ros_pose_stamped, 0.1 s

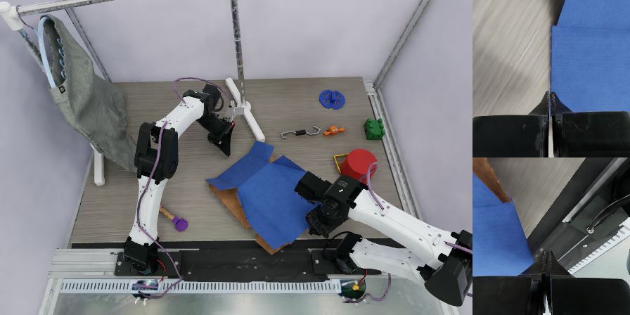R 73 -199 96, 5 -10 -99, -84 -55 1, 0. L 380 57 51, -16 -60 -78, -61 -56 56, 0. Camera -175 17 950, 51 1 -86, -1 -100 -2
right_pose: {position: {x: 0.0730, y: -0.1993, z: 0.0957}, orientation: {x: 0.878, y: -0.475, z: 0.047, w: 0.031}}
right_gripper: {position: 0.0000}
left_pose: {position: {x: 0.3796, y: 0.0571, z: 0.0513}, orientation: {x: 0.883, y: -0.335, z: 0.034, w: 0.328}}
left_gripper: {position: 0.0000}

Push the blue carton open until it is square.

right_pose: {position: {x: 0.0709, y: -0.2068, z: 0.0976}, orientation: {x: 0.877, y: -0.475, z: 0.055, w: 0.046}}
right_gripper: {position: 0.0004}
left_pose: {position: {x: 0.3787, y: 0.0563, z: 0.0521}, orientation: {x: 0.878, y: -0.332, z: 0.031, w: 0.343}}
